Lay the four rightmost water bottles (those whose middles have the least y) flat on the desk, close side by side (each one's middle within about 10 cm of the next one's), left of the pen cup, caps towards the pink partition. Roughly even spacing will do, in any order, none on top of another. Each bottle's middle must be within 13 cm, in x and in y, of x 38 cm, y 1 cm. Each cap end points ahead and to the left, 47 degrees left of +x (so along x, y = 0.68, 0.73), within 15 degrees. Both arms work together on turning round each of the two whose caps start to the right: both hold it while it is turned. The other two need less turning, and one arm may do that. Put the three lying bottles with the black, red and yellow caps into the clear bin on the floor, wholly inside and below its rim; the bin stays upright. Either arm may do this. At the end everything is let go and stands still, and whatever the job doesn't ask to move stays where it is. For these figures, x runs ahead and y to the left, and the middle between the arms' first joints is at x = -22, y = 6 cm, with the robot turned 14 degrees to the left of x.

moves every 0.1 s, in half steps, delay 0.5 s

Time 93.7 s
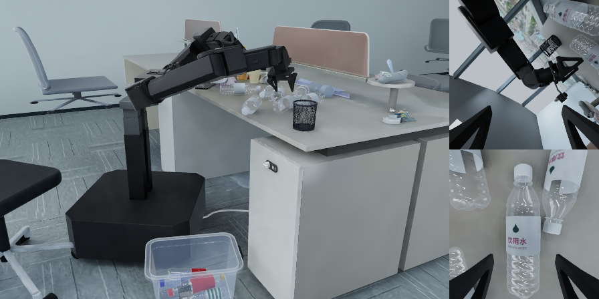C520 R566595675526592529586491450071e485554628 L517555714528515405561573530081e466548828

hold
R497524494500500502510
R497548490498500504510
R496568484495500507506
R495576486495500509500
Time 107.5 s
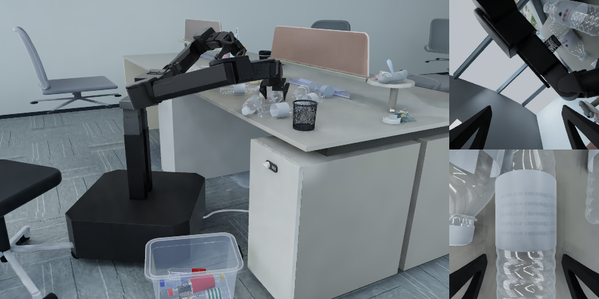C520 R561612711515591539595498468073e495563643 L517555714528515405561573530081e466548828

R500500500500500500493
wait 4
R504456500
R508412499502500498490
R516388476509510491490
R517386454512518485490
R505418435511518489490
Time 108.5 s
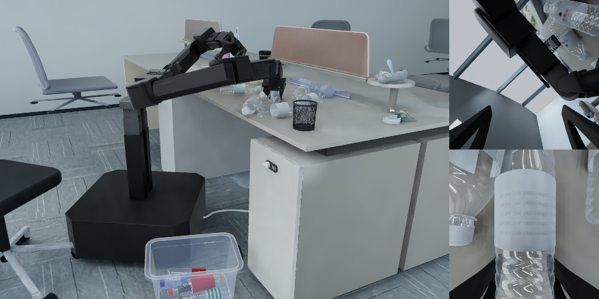C520 R561612711515591539595498468051e495562643 L517555714528515405561573530081e466548828

R500444424507518491490
R494460438505516493490
R486464445503514494490
R486464439503514494490
R489468429501516494490
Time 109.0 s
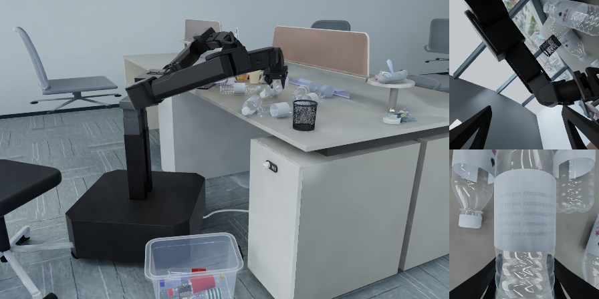C520 R564595700524589538591493459051e490556638 L517555714528515405561573530081e466548828

R491474429501518494490
R487476431502518496490
R485476431500518496490
R485476429500518496490
R483478429500518496490
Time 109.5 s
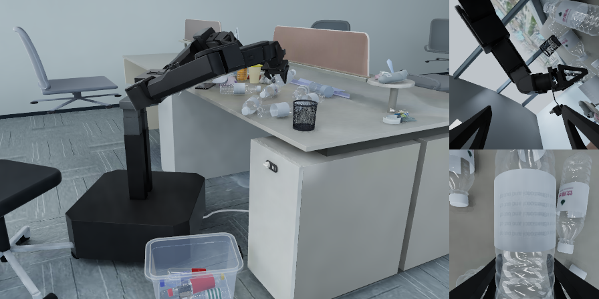C520 R562587683533587537583492445051e481552624 L517555714528515405561573530081e466548828

R483480429500518498490
R482486427500518500490
R482488427500520500490
R482490427500520500490
R483498429498518502490
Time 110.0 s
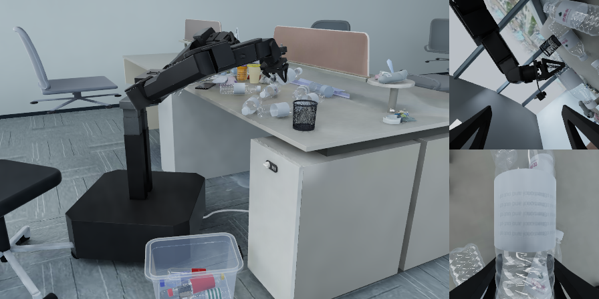C520 R560583666541585532572490432051e472551613 L517555714528515405561573530081e466548828

R485506429498518502490
R485512431498518502490
R489526437498514504490
R496538444498512504490
R501548450499512506490
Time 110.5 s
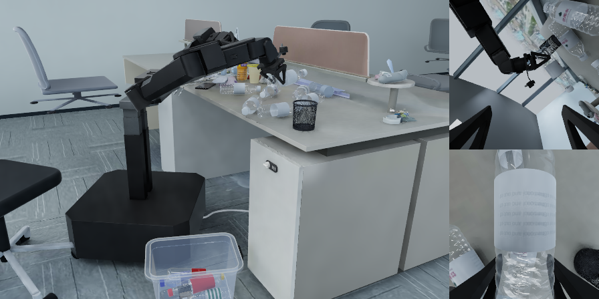C520 R556582647544586524560492420051e464552604 L517555714528515405561573530081e466548828

R503564455499510508490
R506574459499508508490
R506568465499506506490
R506544475500506504490
R505534485
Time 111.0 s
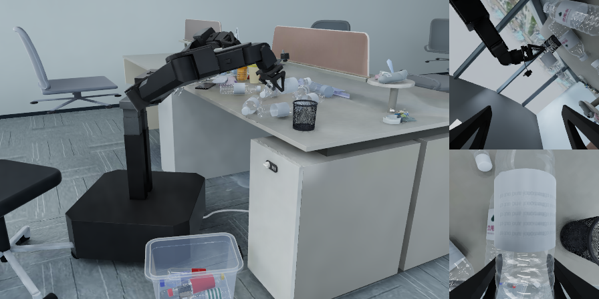C520 R554589632544588517549492413051e459554599 L517555714528515405561573530081e466548828

R505532493
R503540494500500504490
R500538496
R502528498
R504520498
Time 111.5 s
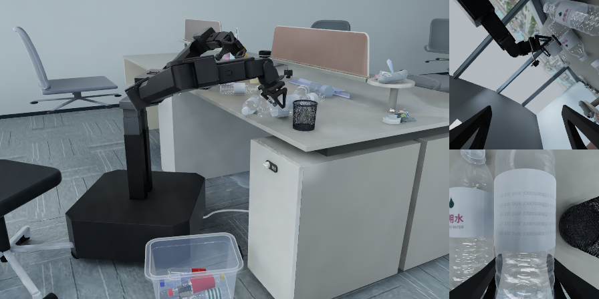C520 R556601626542590515546493411051e460559597 L517555714528515405561573530081e466548828

R502520498
R500522496
R500522498498502502490
R500520498
R500514502
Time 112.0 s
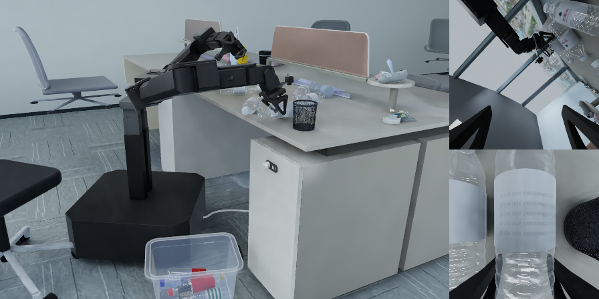C520 R556608625541590515546494411050e462561596 L517555714528515405561573530081e466548828

R498510502
R500506502
R500506500
R500506500
R500506500
